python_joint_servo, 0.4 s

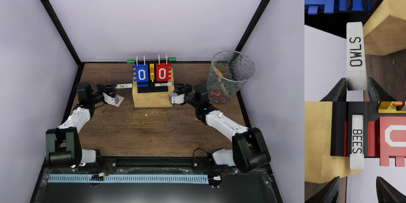R joints 21 75 38 20 -16 -84, 367 -117 209, 76 57 -31, 35 3 93, 42. L joints 4 79 39 15 45 92, 378 219 200, 70 -65 -29, -39 0 -92, 23. Camera -172 3 959, 52 1 -86, 0 -100 -1
right.servo_j([0.359, 1.314, 0.664, 0.342, -0.274, -1.472])
right.gripper.move(0.042)
left.servo_j([0.062, 1.371, 0.682, 0.266, 0.787, 1.601])
left.gripper.move(0.023)

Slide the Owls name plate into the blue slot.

left.servo_j([0.025, 1.391, 0.658, 0.358, 0.771, 1.591])
left.gripper.move(0.000)
